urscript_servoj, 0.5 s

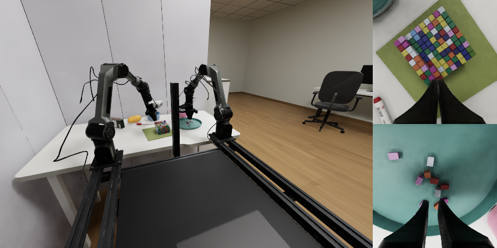R joints 11 115 -70 -7 46 -97, 364 -252 46, 4 -5 -100, 92 38 1, 11. L joints -32 118 -82 -17 58 94, 299 35 98, -11 -24 -97, -88 48 -2, 0. Camera -613 165 442, 85 -34 -39, -37 -93 0
servoj([0.1880, 2.0033, -1.2185, -0.1190, 0.8065, -1.7008]) # right
rq_move(226) # right
servoj([-0.5570, 2.0617, -1.4235, -0.3020, 1.0204, 1.6397]) # left
rq_move(255) # left

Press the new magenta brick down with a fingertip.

servoj([0.1417, 2.0484, -1.2420, -0.0380, 0.8257, -1.5623]) # right
rq_move(228) # right
servoj([-0.5577, 2.0620, -1.4255, -0.3021, 1.0204, 1.6397]) # left
